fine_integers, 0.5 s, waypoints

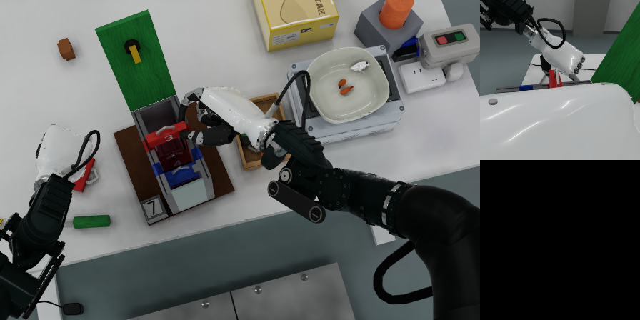R 510 -4 182, 3 98 -21, 100 -3 3, 13, tips -26 127 158, -33 166 176, -33 125 126, -53 131 115, -72 137 105. L 532 202 56, 6 9 -99, 86 -51 1, 86, tips 27 97 192, 26 212 197, 39 130 153, 60 135 147, 81 139 140. Camera 155 -14 1118, 28 -7 -96, -25 -97 0
50970,-408,18231,-13755,-13693,-11403,1264,-2644,12699,15787,-3297,16562,17630,-3346,12536,12575,-5280,13084,11493,-7245,13688,10527,53244,20188,5629,-26847,-15233,-1586,8575,2733,9652,19247,2573,21173,19652,3850,13006,15280,6018,13530,14678,8142,13927,14032

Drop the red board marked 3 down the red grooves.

51083,-362,17440,-13716,-13751,-11376,0,-2645,12694,15790,-3297,16554,17628,-3346,12536,12575,-5280,13084,11493,-7245,13688,10526,53243,20199,5619,-26847,-15235,-1568,9093,2734,9660,19249,2592,21114,19687,3850,13006,15280,6018,13530,14678,8142,13927,14032
